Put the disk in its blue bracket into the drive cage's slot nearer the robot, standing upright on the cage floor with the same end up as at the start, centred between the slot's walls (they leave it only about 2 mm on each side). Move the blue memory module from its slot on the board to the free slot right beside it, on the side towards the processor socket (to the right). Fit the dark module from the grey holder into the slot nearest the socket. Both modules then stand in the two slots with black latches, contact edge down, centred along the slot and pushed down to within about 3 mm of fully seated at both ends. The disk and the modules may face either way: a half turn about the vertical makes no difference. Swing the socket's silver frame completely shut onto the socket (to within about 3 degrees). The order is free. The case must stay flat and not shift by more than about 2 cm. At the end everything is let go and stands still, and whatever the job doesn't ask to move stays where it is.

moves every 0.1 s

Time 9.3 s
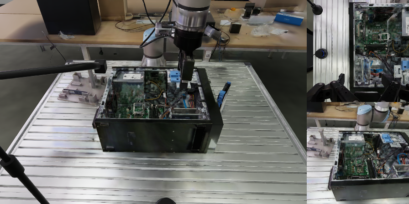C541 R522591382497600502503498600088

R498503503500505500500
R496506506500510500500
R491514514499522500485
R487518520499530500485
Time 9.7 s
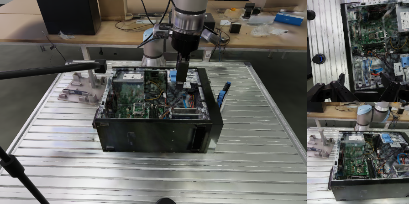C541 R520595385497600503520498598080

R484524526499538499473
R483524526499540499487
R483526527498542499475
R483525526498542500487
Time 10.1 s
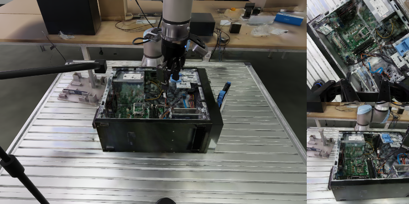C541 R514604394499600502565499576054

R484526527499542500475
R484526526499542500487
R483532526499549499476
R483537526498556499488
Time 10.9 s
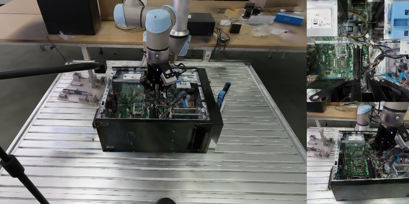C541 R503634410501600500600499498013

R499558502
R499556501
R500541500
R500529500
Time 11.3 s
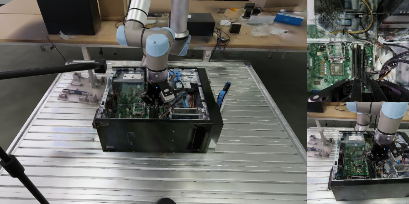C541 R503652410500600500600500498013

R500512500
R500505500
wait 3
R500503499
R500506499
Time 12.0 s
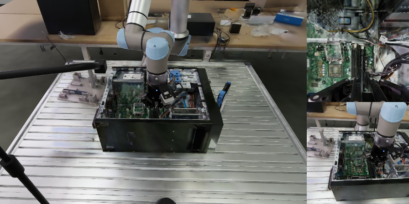C541 R503655410500600500600500498013

R500511499
R501513500
R501513500
R501512500
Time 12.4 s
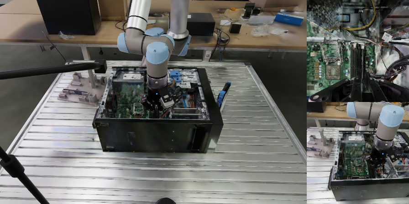C541 R503659410500600500600500498013

R500507500
R500504500
hold
hold
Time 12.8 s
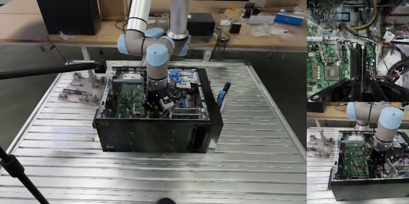C541 R503661410500600500600500498013

R500500500500500500488
R500500500500500500488
R500500500500500500488
hold
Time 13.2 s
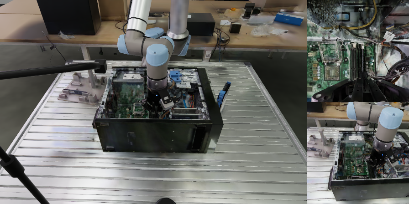C541 R503661410500600500600500498003

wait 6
R500496500
R500492500
R500488500
R500486499
R498487500497500500497
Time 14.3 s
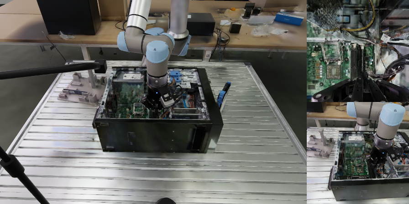C541 R503657410500600500600500498003

R496489500495500500497
R494494500493500500497
R494496500493500500497
R496498500495500500497
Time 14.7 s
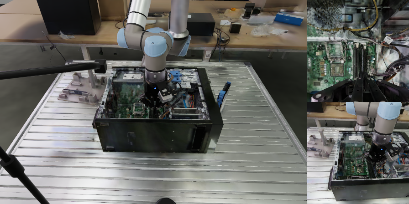C541 R501655410500600492600500498003

R498498500
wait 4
R500501499
R500502499
R500503499
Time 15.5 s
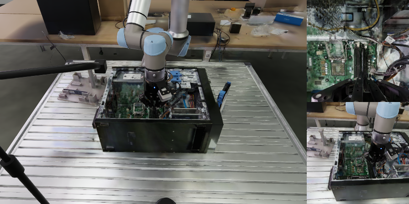C541 R501655410500600491600500498003

R500504500
R501503500
R502503500
R501502500
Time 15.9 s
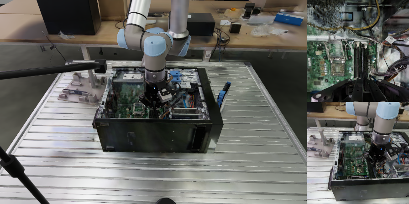C541 R501655410500600491600499498003

R500502500
R498502500
R498502500
R499502500
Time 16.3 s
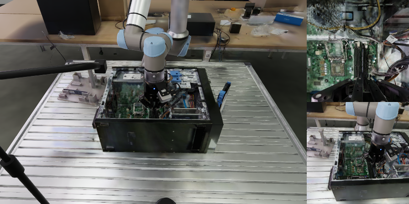C541 R501656410500600491600499498003

R501502500
R502502500
R503502500
R501502501
R499503501
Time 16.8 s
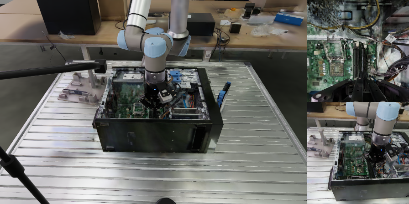C541 R501656410500600491600499498003

R498503501
R499504501
R500503502
R500502502501500500497
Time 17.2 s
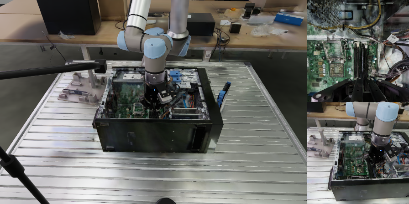C541 R501657410501600491600499498003

hold
hold
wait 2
R500501500
R500501501502500500497
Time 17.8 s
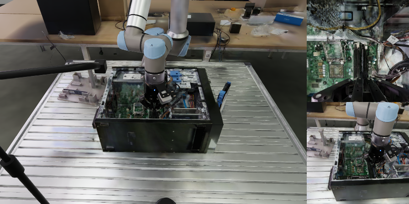C541 R501658410501600492600499498003

R500501501
R500501501
R500501500501500500497
R501501500
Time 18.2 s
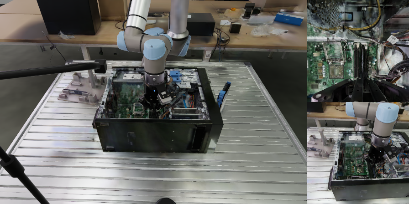C541 R501658410501600494600499498003

R501501500502500500497
R500501500
R499501500
R498501500501501500497
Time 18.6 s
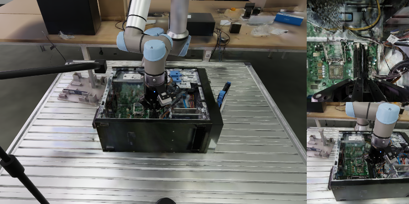C541 R501658410501600495600499498003

R499501500
R500501500502500500497
R501501500
R502501500
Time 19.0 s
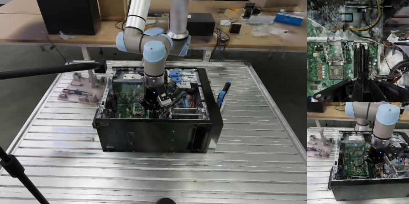C541 R501659410501600497600499498003

R501501500501500500497
R500501500
R500502500502500500497
R500502499
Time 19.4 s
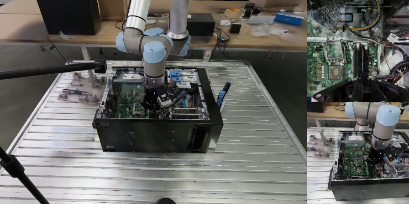C541 R501659410501600498600499498003

R500503499
R500503499501500500497
R500503499
R500502499
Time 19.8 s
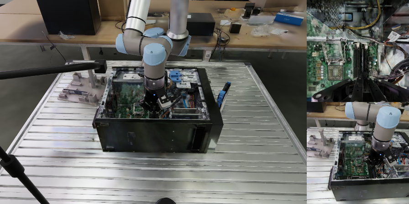C541 R501660410501600500600499498003

hold
hold
hold
hold
R500500500500500500514
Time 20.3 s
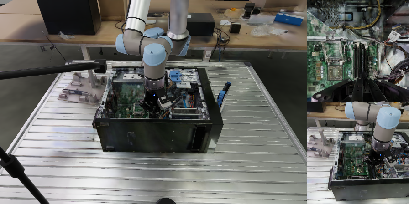C541 R501660410501600500600499498003

R500500500500500500505
R500500500500500500505
R500499500500500500493
hold
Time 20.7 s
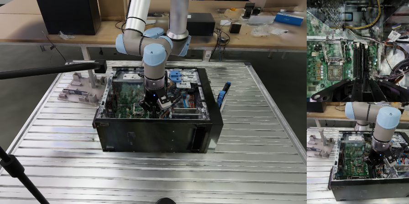C541 R501660410501600500600499498008

hold
R500493500
R500486500
R500480500
R500480500
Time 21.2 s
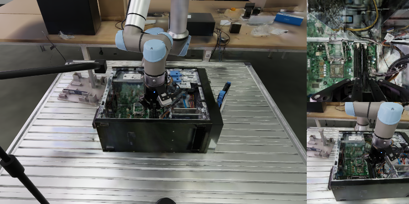C541 R501656410501600500600499498008

R500487500
R500495500
hold
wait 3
R496500505503500500505
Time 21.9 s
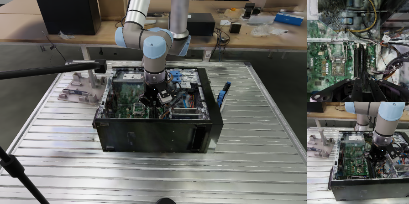C541 R501653410501600500600499498008

R492500508506500500505
R481500517512500500519
R475501523516500500514
R469500528520500500528
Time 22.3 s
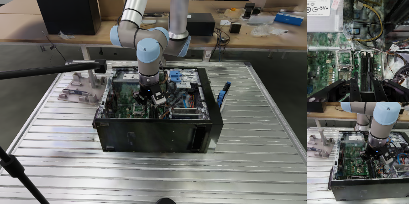C541 R495654416501599515600500498027

R469500529521500499515
R469501529521500499527
R470503529521500499514
R481511522513500500514
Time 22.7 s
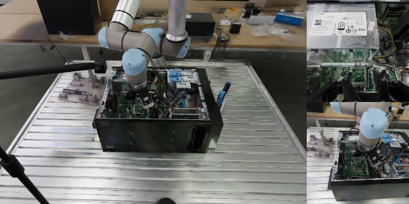C541 R485654425502593538600499498054

R490517517506500500500
R498518510
R498513507
R499510504
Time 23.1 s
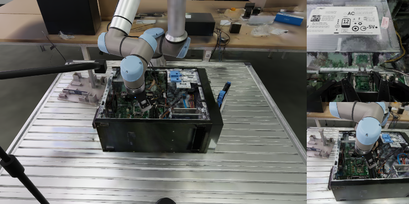C541 R483660430501591542600499498056

R500509505
R500506503
R500502502
hold
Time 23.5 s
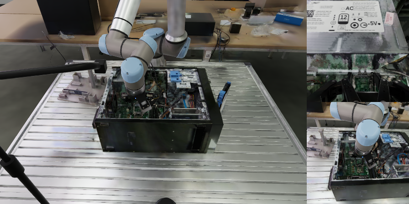C541 R483662431502591542600499498056

hold
hold
R499500500500500500488
R500500500500500500488
R500500500500500500488
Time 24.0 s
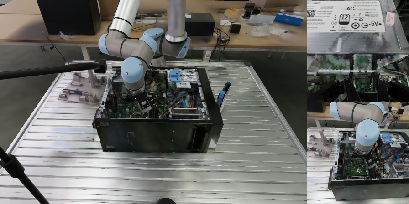C541 R483662431501591542600499498049

hold
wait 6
R500497498498500500490
R500494497496500500490
R500492495494500500490
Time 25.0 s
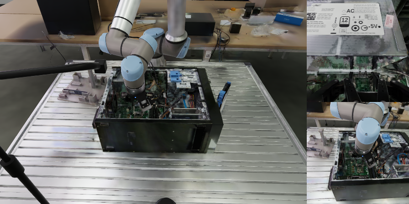C541 R483661431501591541600500498049

R500491494494500500490
R500492493494500500490
R500491492494500500490
R500492491493500500490
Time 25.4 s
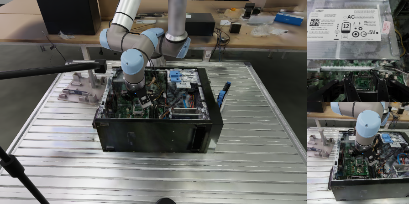C541 R482658429501594535600500498049

R500492490493500500490
R500493489493500500490
R500493488493500500490
R500494487493500500490
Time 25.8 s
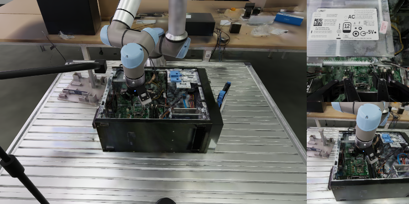C541 R482655425501597526600500498049

R500495487493500500490
R500496487492500500490
R500496486492500500490
R500497486492500500490
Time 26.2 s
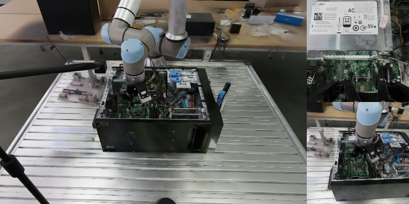C541 R482654422500598519600500498049

R500498485493500500490
R500499485493500500490
R500499485493500499490
R500501486494500499490
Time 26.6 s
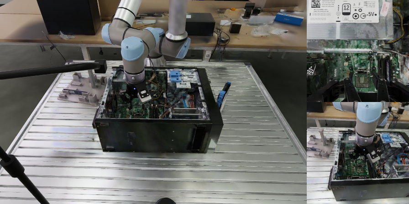C541 R482654417500599511600500498049

R500502486494500500490
R500503486494500500490
R500504486493500500490
R500505486494500500490
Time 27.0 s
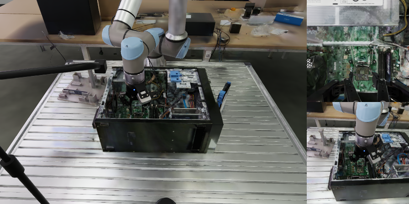C541 R482655412501600502600499498049

R500506487494500500490
R500508488495500500490
R500508489494500500490
R500510489494500500490
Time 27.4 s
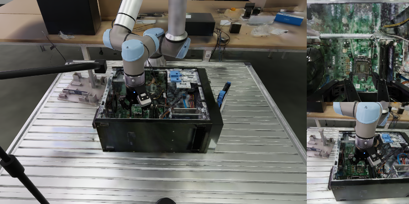C541 R482657408500600496600500498048

R500510491494500500490
R500511492495500499490
R500511493495500499490
R500512494496500500490
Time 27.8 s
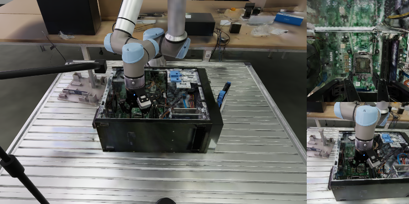C541 R482660405500599488600499498048

R500512495496500500490
R500512497
R500512498
R500508499
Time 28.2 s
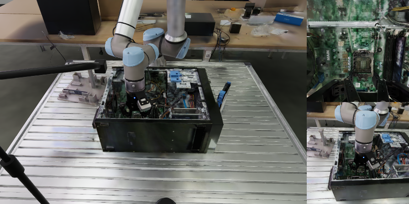C541 R482664403500599485600499498048

R500504500
R500501501501500500514
R500501501501500500505
R500501501500500500505
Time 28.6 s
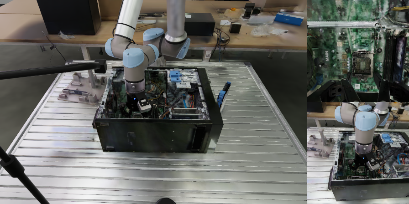C541 R482665403501599486600499498055

R499500500500500500495
R499494500
R499489499
R499484499
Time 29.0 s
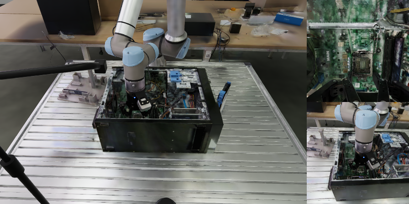C541 R482663404501599487600499498053

R499484499
R499488504499500501477
R499494508499500501477
R499499508500500500478
